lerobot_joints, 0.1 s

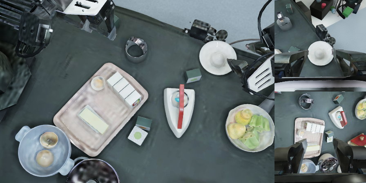R joints 34 -23 25 -17 70 140, -122 -182 232, 8 39 -92, 19 90 39, 53. L joints -34 -3 46 -2 -5 2, -239 109 112, -45 -66 -61, -83 56 1, 51. Camera 129 -5 770, -29 -11 -95, -35 94 -1
{"right_j1.pos": 33.6, "right_j2.pos": -22.7, "right_j3.pos": 25.4, "right_j4.pos": -17.2, "right_j5.pos": 70.4, "right_j6.pos": 139.6, "right_grip.pos": 80, "left_j1.pos": -33.7, "left_j2.pos": -2.8, "left_j3.pos": 45.6, "left_j4.pos": -2.4, "left_j5.pos": -5.5, "left_j6.pos": 2.1, "left_grip.pos": 77}

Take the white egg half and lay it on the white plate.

{"right_j1.pos": 33.6, "right_j2.pos": -22.7, "right_j3.pos": 25.4, "right_j4.pos": -17.2, "right_j5.pos": 70.4, "right_j6.pos": 139.6, "right_grip.pos": 81, "left_j1.pos": -33.8, "left_j2.pos": -3.2, "left_j3.pos": 45.4, "left_j4.pos": -2.4, "left_j5.pos": -5.1, "left_j6.pos": 2.2, "left_grip.pos": 77}
